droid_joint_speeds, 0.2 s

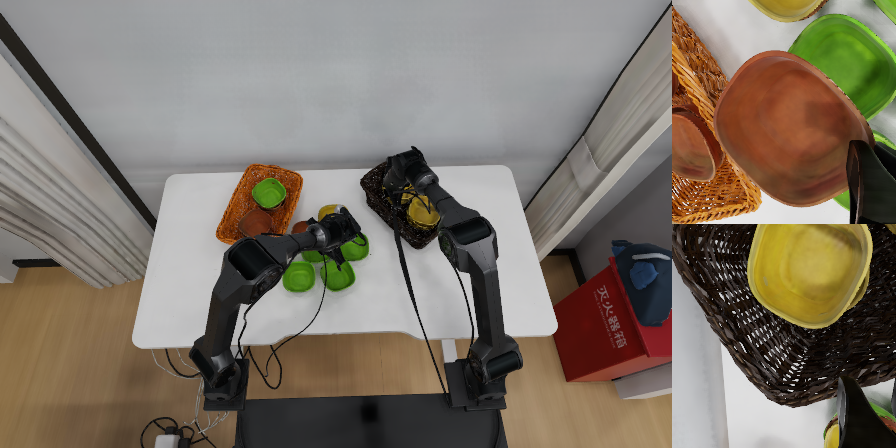R joints 18 130 -111 0 55 103, 503 -114 159, 30 10 -95, -94 -10 -31, 23. L joints -47 118 -80 30 59 -15, 334 84 128, 27 27 -92, -70 -61 -38, 4. Camera -188 31 1152, 50 1 -87, 0 -100 -1

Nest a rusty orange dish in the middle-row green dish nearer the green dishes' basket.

[-0.04, 0.26, -0.18, -0.15, -0.01, 0.49, 0.74, -0.06, 0.28, -0.12, 0.05, -0.09, -0.20, 1.00]
